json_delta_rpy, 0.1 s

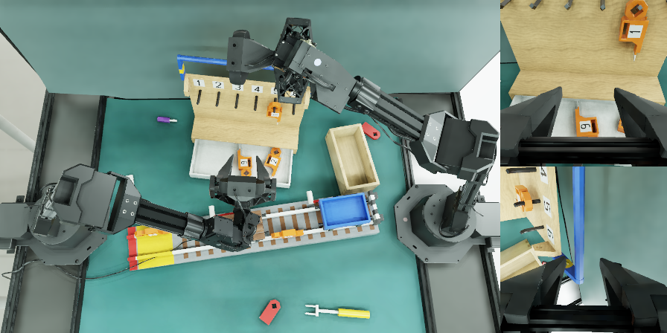R 263 -72 342, 50 -6 -86, 86 -10 51, 34. L 130 23 149, 97 -6 -24, -6 -100 1, 52. Camera -198 26 1035, 33 -2 -94, -1 -100 1

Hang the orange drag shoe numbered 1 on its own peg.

{"right": {"grip": 0.49}, "left": {"position": {"x": 10.4, "y": -8.7, "z": 1.1}, "rotation": {"roll": 0.0, "pitch": -0.4, "yaw": -0.5}, "grip": 0.72}}
